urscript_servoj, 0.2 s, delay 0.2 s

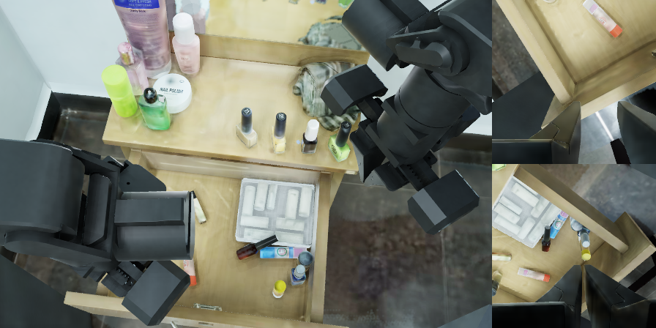R joints -18 90 77 -74 -10 94, 182 -164 146, -10 15 -98, -77 -64 -2, 2. L joints -15 93 68 -65 -8 -52, 67 106 96, 14 1 -99, -49 -87 -7, 22. Camera -75 -60 684, 43 6 -90, 14 -99 0
servoj([-0.3138, 1.5765, 1.3401, -1.2986, -0.1767, 1.6454]) # right
rq_move(249) # right
servoj([-0.2594, 1.6175, 1.1876, -1.1278, -0.1384, -0.8992]) # left
rq_move(191) # left

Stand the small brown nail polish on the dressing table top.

servoj([-0.3787, 1.5240, 1.3246, -1.3514, -0.1597, 1.5795]) # right
rq_move(246) # right
servoj([-0.2411, 1.6749, 1.2456, -1.1264, -0.1421, -0.8017]) # left
rq_move(190) # left
